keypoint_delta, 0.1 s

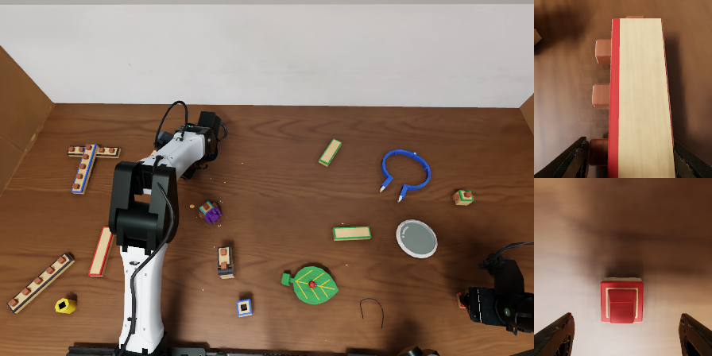R 455 703 78, 3 96 26, 100 0 -9, 61. L -288 733 462, -66 71 23, 33 1 94, 43. Camera 754, -2 87 49, 100 2 0

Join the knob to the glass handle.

R496515499499499496490501498 L500500500486500459514500541
